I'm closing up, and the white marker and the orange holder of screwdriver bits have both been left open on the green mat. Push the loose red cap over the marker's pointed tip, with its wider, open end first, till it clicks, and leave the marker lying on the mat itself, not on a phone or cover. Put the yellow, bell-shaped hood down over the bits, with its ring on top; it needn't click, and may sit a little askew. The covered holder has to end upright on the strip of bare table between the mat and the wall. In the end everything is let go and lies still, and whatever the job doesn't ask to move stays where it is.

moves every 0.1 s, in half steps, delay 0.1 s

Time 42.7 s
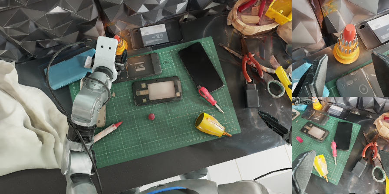C580 R567648277450560562580505560083e592643216 L477692319517560578598500478053e458670241

L456496462504514501500e455508460
L445492447505518503500e444506446
L450490429505526505500e437502432
L458486415502532509500e437492424
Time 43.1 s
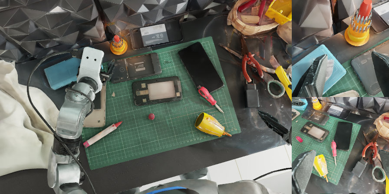C580 R567648277450560562580505560083e592643216 L467693309524560576595502469053e449670233

L472486400497540514500e438482420
L486488385491546518500e443470417
L498496371484550521500e449460419
L508502364476552521500e456452423
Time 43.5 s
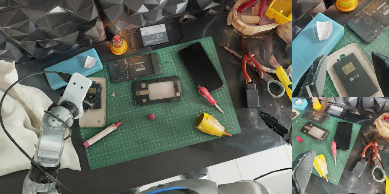C580 R567648277450560562580505560083e592643216 L462693288536569563583508445053e438666219

L516504366472552520500e465448433
L516506372470548519500e475448446
L515506386471542515500e482454456
L509504409474532512500e489462470
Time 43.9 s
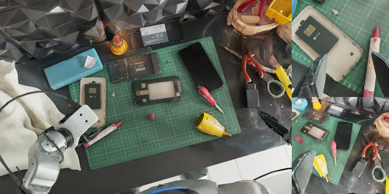C580 R567648277450560562580505560083e592643216 L465694265543583537562503421053e433658208

L502502443483520508500e494476482
L499502473493508504500e496488491
L494502492
L492502498
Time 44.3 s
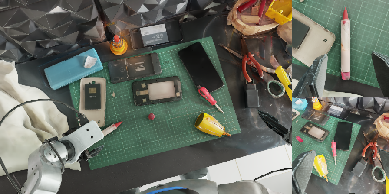C580 R567648277450560562580505560083e592643216 L466694258543586527553500415053e431654205

L492502500
L492502500
L492502500
L492502500
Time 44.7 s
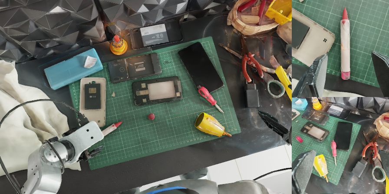C580 R567648277450560562580505560083e592643216 L466694258543586527554500416053e431654205

L494500499
L498500500
hold
hold
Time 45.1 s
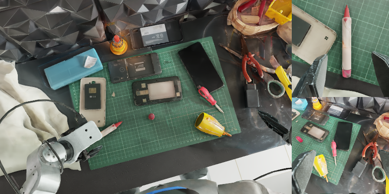C580 R567648277450560562580505560083e592643216 L465694258542586527554500416053e431654205

hold
L503512503498500500475
L505524503498500500475
L505526505500500502486
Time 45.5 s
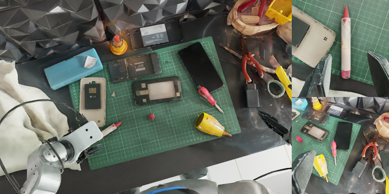C580 R567648277450560562580505560083e592643216 L466696258543586526554499416030e432654205

L505526505
L507528506
L504526507
L504524507
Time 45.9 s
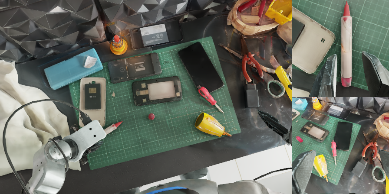C580 R567648277450560562580505560083e592643216 L467700258542587526554499416029e432657206

L504522507
L505516505
L503512505
L503510503
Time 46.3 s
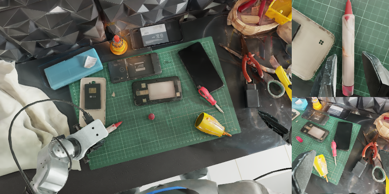C580 R567648277450560562580505560083e592643216 L467703259542587526555499416029e433659207

L505508503
L503506503
L503504503
L501502502
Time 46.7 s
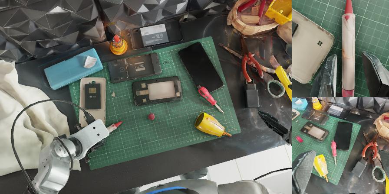C580 R567648277450560562580505560083e592643216 L468705259542587526555499416029e433659207

L501500502502500500471
L501500502502500500471
L501500502500500500485
L502498500500500500486
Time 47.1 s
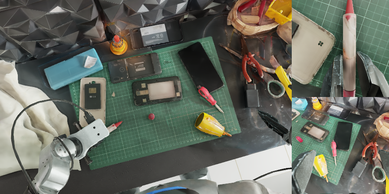C580 R567648277450560562580505560083e592643216 L468705259542587527555499416015e433659207

L502500500500500500486
L502488500
L502476500
L500466500
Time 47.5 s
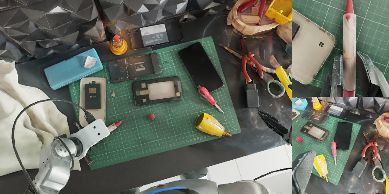C580 R567648277450560562580505560083e592643216 L468703260541587527555500416015e433659207

L500464498
L500468498
L500480498
L499492498
